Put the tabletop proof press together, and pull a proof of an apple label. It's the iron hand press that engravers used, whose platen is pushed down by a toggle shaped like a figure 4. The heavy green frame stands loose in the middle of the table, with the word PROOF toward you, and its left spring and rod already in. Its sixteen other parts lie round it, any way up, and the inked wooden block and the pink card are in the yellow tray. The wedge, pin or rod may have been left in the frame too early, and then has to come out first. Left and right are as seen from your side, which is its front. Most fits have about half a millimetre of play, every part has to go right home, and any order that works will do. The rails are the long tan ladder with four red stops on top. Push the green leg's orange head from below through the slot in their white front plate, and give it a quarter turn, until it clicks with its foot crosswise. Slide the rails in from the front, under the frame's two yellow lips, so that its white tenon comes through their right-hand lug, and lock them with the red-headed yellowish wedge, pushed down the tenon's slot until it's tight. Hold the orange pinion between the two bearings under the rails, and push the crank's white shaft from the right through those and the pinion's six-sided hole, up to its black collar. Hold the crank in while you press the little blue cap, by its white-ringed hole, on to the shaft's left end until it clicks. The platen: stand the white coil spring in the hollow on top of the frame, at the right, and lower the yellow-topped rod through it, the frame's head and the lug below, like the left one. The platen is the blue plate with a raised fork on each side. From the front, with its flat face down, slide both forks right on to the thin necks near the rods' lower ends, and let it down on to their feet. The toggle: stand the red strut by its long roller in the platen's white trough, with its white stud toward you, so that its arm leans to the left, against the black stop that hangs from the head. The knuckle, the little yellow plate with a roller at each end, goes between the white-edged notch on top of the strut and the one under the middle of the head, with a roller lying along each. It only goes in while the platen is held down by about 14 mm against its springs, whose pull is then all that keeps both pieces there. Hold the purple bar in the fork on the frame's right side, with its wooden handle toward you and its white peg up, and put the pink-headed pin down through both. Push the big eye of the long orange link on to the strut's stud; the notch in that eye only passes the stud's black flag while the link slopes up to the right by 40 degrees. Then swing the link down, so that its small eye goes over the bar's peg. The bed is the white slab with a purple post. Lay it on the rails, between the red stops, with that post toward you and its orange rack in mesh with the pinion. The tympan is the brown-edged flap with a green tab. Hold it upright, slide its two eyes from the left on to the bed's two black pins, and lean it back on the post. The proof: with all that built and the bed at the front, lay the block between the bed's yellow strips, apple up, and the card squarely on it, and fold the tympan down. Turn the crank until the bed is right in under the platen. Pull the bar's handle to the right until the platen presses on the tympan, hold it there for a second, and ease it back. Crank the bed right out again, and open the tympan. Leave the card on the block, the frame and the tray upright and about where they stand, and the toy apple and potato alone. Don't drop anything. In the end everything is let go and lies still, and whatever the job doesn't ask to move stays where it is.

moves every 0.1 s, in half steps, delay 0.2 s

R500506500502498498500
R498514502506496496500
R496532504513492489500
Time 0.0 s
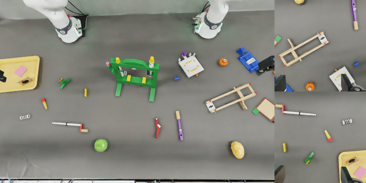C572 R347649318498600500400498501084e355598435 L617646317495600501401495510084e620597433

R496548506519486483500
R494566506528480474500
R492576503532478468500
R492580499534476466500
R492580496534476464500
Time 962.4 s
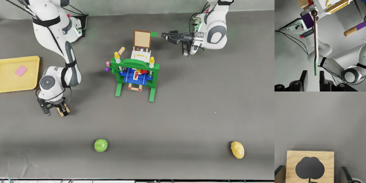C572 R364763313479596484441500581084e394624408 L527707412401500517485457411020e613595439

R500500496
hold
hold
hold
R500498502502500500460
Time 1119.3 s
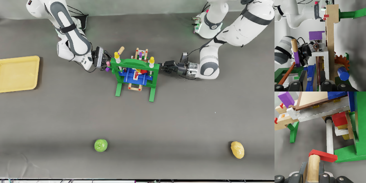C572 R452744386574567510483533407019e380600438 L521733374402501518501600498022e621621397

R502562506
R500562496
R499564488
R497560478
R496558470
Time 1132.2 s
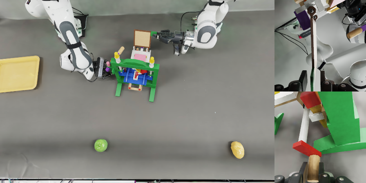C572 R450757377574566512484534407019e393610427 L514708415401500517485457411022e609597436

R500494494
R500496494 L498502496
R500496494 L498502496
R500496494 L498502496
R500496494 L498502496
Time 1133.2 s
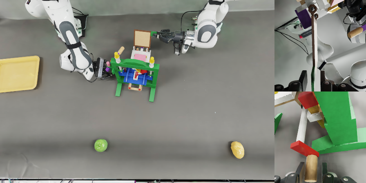C572 R450757375574567511483534407034e393610427 L515707415401500517484458410022e609596438

R505500518 L498502496
R505500518 L498502496
R505500518
R503500516
R501500512
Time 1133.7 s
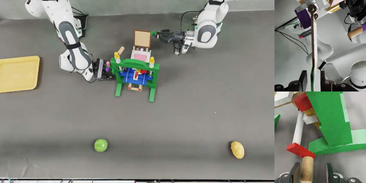C572 R450757374574567511483534407042e393610427 L514707415401500517485458410022e609596437

R499500508
R500498504
hold
hold
hold
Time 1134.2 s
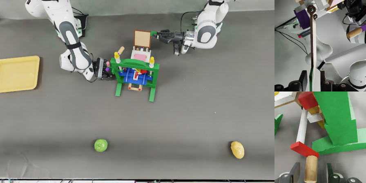C572 R450757376574566512484535408042e393610427 L514707414401499517485459410022e609596436

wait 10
R496494500 L506500502
R492492499 L512500501
R480482499 L524500498
R470472500 L538500496
R452456499 L561496492
R440442498 L575492489
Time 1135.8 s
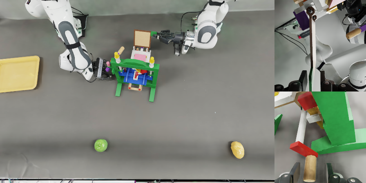C572 R449756375574566511483534407042e391609428 L515708414401500516485458410022e610596436

R430430498 L583482483
R426422497 L585472479
R436428496 L571468482
R434428494 L566460478
R432432494 L562456476
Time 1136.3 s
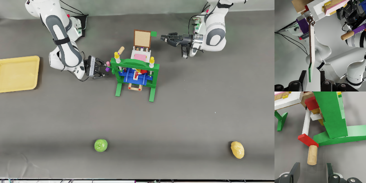C572 R438748374574567512485533407042e382603431 L528708409401501516485457411022e614596435

R434436492 L558454476
R448450493 L543458481506502500500
R456456491 L535460482506502500500
R460464491 L529464488506504500500
R462470492 L527466490506506500500
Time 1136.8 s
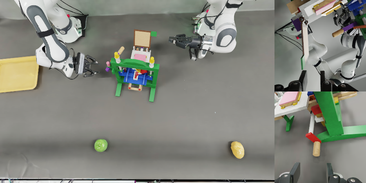C572 R428737373575565512486533407042e368598437 L538704402401500515487456411022e617595439

R465472490502502504500 L525466490506504500500
R469474490502504504500 L523468489506504500500
R473478490502504504500 L518470493506504500500
R475480490502504504500 L518472497506504500500
R473480488502504504500 L516472497506504500500
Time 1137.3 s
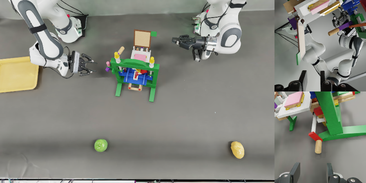C572 R423732373575565512486533407042e361597440 L541701399401500515487457411022e617595441

R473480488502504504500 L516474497506504500500
R475482488502504504500 L516474499506504500500
R479486489502504504500 L512476503506504500500
R483488491502504504500 L510478505506504500500
R487492491504504504500 L508480506506504500500
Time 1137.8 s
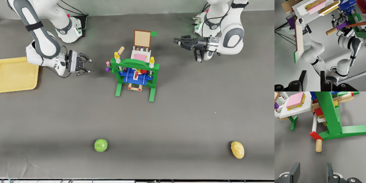C572 R421730373575565513487533407042e358596442 L543700397401500515487457411022e618594441

R487494491504504504500 L507480508506504500500
R487494491502504504500 L507480508506504500500
R487494489502504504500 L507480508506504500500
R491494489 L506484506
R495494492 L504488504
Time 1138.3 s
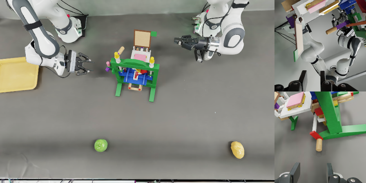C572 R420729373575565513486534407042e357596443 L544699397401499515487457411022e618594442

R500496494 L502494502
hold
L500502504
L500504504
L500504504
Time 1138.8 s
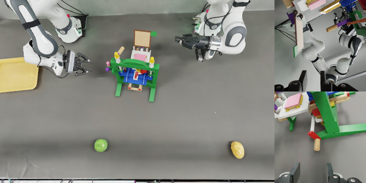C572 R419728371574566512484534407042e356596444 L544697397401500516485459410022e617594445

hold
hold
hold
hold
hold
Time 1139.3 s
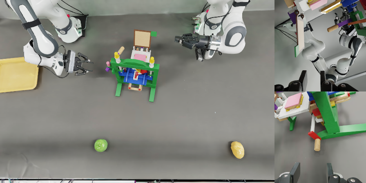C572 R419728372574566512484534407042e356596444 L544697398401500516485459410022e617594445

hold
hold
hold
hold
hold
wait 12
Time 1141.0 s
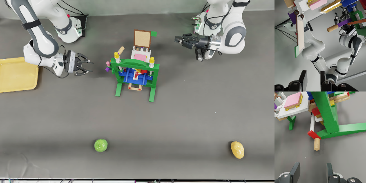C572 R419729371574566512484534407042e356596443 L544697398401499516485459410022e617594444

done
